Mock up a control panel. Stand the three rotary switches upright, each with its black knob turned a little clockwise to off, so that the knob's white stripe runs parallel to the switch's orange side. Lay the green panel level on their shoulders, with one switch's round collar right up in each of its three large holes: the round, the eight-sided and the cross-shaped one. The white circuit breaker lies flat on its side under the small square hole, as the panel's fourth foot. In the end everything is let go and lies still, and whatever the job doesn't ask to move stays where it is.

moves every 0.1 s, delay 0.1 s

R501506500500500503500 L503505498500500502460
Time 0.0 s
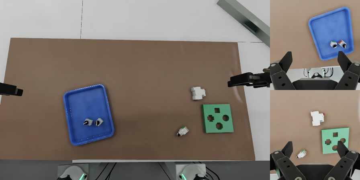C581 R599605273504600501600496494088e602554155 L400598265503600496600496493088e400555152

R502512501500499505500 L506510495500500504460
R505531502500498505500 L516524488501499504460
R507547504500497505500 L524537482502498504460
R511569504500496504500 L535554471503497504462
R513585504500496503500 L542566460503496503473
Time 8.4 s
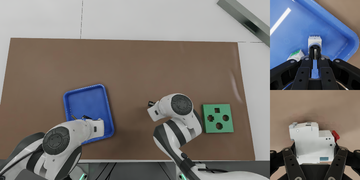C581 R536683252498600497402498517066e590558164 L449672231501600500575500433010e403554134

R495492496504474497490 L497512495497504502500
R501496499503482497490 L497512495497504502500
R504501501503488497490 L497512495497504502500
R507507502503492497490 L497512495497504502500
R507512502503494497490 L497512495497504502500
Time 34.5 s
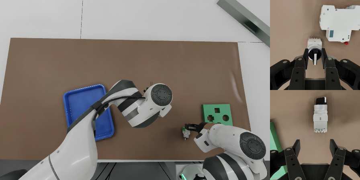C581 R587674226501600500401501513062e615554124 L522676263500600500500500400028e433580188

hold
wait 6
R498500495500499501500 L499502499
R496500489 L499504499
R491500480500498500500 L499506499
R487500473500497500500 L499507499
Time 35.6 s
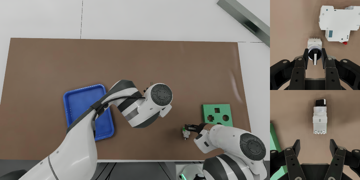C581 R586675224501600500401501512062e617554122 L522675263500600500501500400028e433580188

R488502475e522508482 L499507499
R491503479e522508488 L499507499
R495502487 L499506500500500500516
R500502494 L500505500500500499516
R503501498 L500503500500500499516
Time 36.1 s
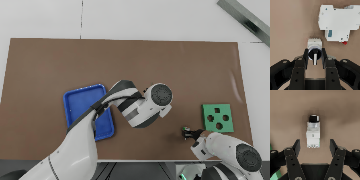C581 R582676217499600500401499511062e620556117 L522676262500600499500499400033e433580188

R504501500 L500501500500500499511
R503505501e513501509 L497486500
R503510501e513500513 L495471499
R501517501 L482462494501497500500
R501523501 L469458490501495500500
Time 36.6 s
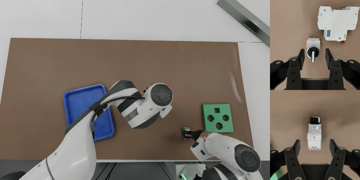C581 R582678216499600500401499511062e622556119 L522671262501600499501499400044e431577185

R502525503 L447469481500492500500
R503526504 L428483471500489501500
R503521505500499497500 L410495462500487501476
R503517506499499497500e496495525 L400501457502485501476
R503512507499499497500e499496522 L395504454503485501476
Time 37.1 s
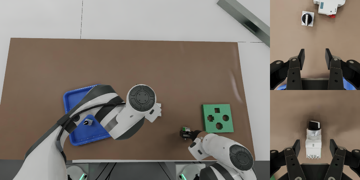C581 R582684215498600501401498510062e623556121 L500662254501600497514497401030e420565171

R503509507500499497500 L393504453503484501490
R503506507500500497500 L395503453504484501500
R503505507500500497500 L397502454504484500500
R503505507500500497500 L406502457504486500500
R503505507500499497500 L414502461504487500500
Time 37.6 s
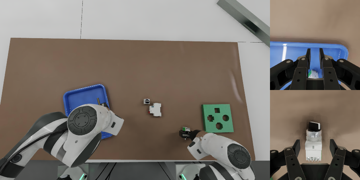C581 R582685215498600500401498510062e623555124 L462662239500600496534496406020e408555145

R503504507500499497460 L428502467504489500500
R502503506499500498460 L439503473504491500500
R502501505499500498460e503499510 L454506480504493500500
R501499504500500499460e505501506 L464508485504494501500
R501488504500503499467 L478511491504496501500
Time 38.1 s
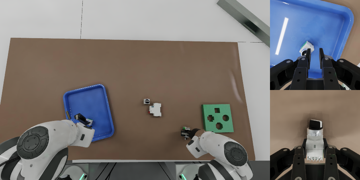C581 R582686217501600501400500510033e623555126 L440662229501600497545497411020e401555126

R501478503500506500467 L486513496503498501500
R503475509499516500467 L492510499503499501500
R502475515500524500490 L495506502
R501480523500538501490 L496503503
R501487530499549501490 L496502503
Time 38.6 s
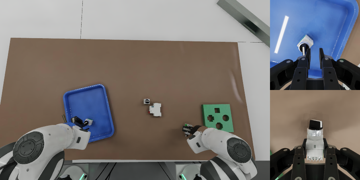C581 R583680224501600502405500532033e622554129 L437665227501600497546497411020e401556123

R503494535498556501490 L496502503
R505499540497558501490 L496502503
R504502539497554501490 L496502502
R503503537497550501490 L497501501
R502502531498541501490
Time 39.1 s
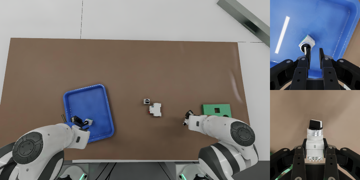C581 R585679238502600501449500586033e613553138 L437666228501600499547499412020e401556123

R500500526499535502490
R499499518499526502490
R498497512500519503490
R498503505499512503490
R497509500499507504490
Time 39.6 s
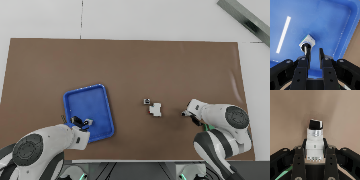C581 R586680246504600500480501598033e606552147 L437665228500600500547500412020e401556122

R497512498500504504490
R497513498500503504490
R497511497500502504490
R497508495500502504490
R497504495500502504490
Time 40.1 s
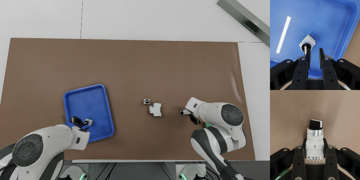C581 R586685247504600500482501598033e604553150 L436665228500600500547500412020e401556122

R497501494500502504490
R496499494500502505490
R496499494500502505490
R496499494500502505490
R497499494500501504490
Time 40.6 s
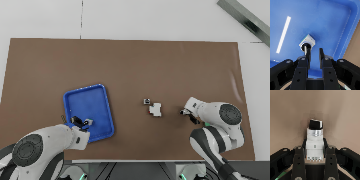C581 R586685247504600500483501599033e603553151 L436665228500600500547500412020e401556122

R498498494500500504490
R499497495
R499496496
R499496497
R498496497
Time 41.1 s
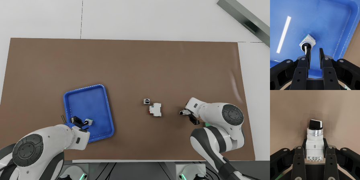C581 R586686246501600499483501599033e603553150 L436665228500600500547500411020e401556122

R498497498
R499498499
hold
hold
hold
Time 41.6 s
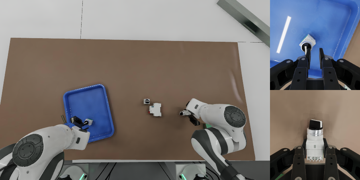C581 R585685245500600500483500599033e604553149 L436665228500600500547500411020e401556122

hold
R501503500 L500496501
R501505500 L499492503
R501506500 L495493509
R501506501 L491494515
R501506502 L492500514
R501505502 L495506512
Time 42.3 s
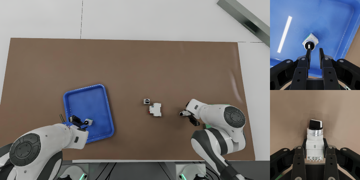C581 R585686245500600500483500599033e604553149 L434664230500600501547501412020e401556122

R501504503500500499515 L499507509
R501504503500501499515 L502505508
R501501503500501499515 L503503507
R501499503500500499509 L503501507
R499485503501500494500 L502505506
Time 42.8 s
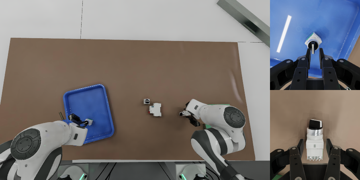C581 R585686245500600500483500599048e604553149 L433667231500600500547500412020e402555125

R498472502501500490500 L502510504
R493466501503501479500 L501514502
R490464498505501470500 L501516501
R485472497508501459516 L500514500
R483482498509501451516 L500511498
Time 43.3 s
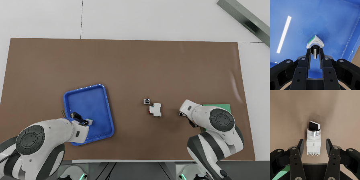C581 R582677244524597503482501598049e601553148 L434670233500600500547500412020e402555128

R482490501510501450515 L499507497
R481496507510501452500 L499504497
R484500514509501459500 L499503497
R487501518509501464500 L499503497
R492500520508501472500 L499504496501500500490
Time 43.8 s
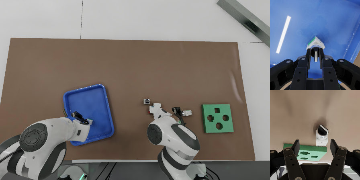C581 R574675239569571510483503598064e589555155 L434672233500600499547499412020e402554130

R496497519507501479500 L499504496500500500490
R498493518506500486500 L499505495500500500490
R501490516506500491500 L499505494499500500500
R501488514506499493500 L498507492
R502488512506499494500 L498509491498500500500
